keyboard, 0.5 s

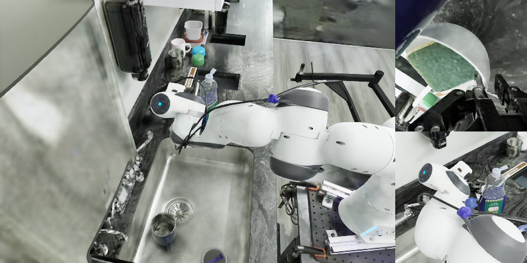R -72 798 856, 14 71 69, -85 44 -27, 21. Camera 992, 0 74 67, 100 0 0

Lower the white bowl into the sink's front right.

-
